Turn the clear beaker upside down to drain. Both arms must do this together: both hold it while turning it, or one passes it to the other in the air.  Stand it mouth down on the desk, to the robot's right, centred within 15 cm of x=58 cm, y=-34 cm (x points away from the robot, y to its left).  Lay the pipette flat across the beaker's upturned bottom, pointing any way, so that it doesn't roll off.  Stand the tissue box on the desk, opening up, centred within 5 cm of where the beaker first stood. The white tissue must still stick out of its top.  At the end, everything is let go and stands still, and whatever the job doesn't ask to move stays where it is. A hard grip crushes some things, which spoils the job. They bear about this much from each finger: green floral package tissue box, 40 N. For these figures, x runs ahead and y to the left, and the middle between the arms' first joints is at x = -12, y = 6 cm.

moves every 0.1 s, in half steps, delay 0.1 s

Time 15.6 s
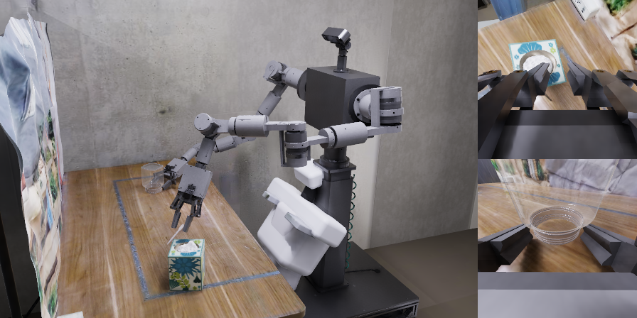C520 R397724769445535424419499558072e518674839 L450680586468585457406479528028e545597592

R500506500
R500506500
R502504501
R501502503
R506498508
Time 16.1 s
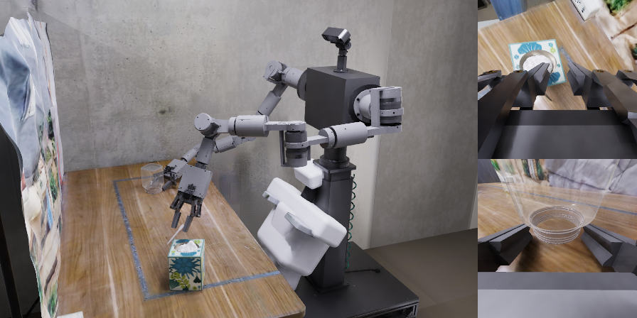C520 R397725769445535424419499558073e518674840 L450680586468585457406479528028e545597592

R512496515
R523486530
R531474543
R543460545
R556450545503498499500
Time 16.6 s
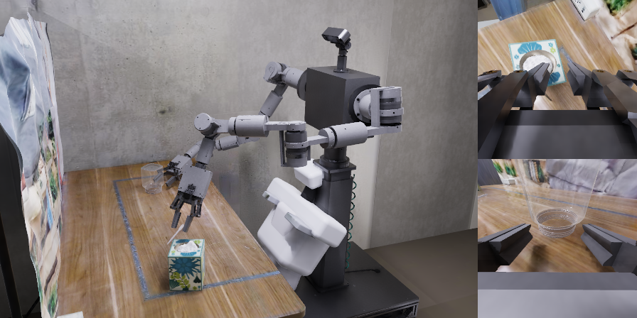C520 R402720776445534424419500558073e524676845 L450680586468585457406479528028e545597592

R569442520510494495500
R582442497515494493500
R576452466515494493479
R571460438515492493479
R553472411513494494484
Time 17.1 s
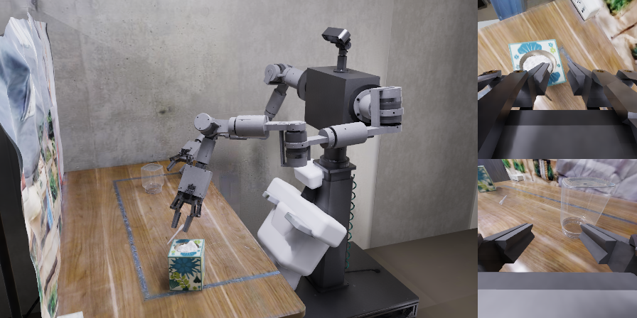C520 R421705775451545425417501555060e536678856 L450680586468585457406479528028e545597592

R537488396510496497500
R531490384507496498500
R527496382505496498500
R527494378504496499500
R526498380505498498500
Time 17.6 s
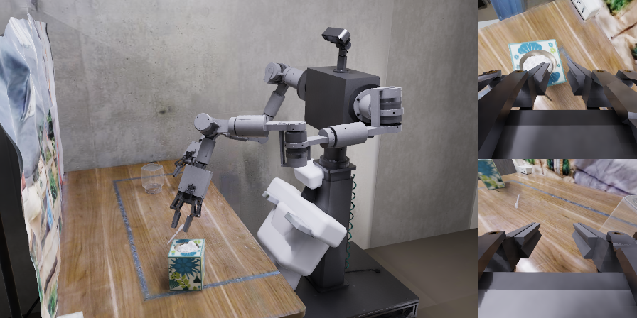C520 R430702746455552427415500552050e533680843 L450680586468585457406479528028e545597592

R527498378505498498500
R527500376507496498500
R527502376505496498500
R527500378505498498500
R528504379505498498500
